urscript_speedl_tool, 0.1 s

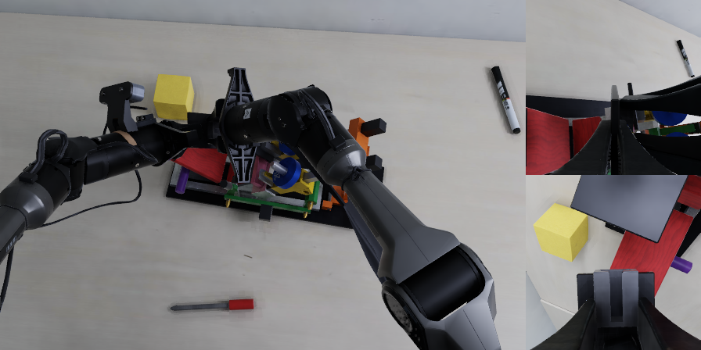R -69 781 422, -52 79 32, 2 39 -92, 27. L -108 771 413, 66 54 52, 72 -65 -25, 5. Camera 951, 0 91 41, 100 0 0

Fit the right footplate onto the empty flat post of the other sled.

speedl(in_tool([0.008, -0.004, 0.000, 0.00, 0.00, 0.00]), a=5) # right
rq_move(255) # right
speedl(in_tool([-0.004, 0.003, 0.000, 0.00, 0.00, 0.00]), a=5) # left
rq_move(255) # left
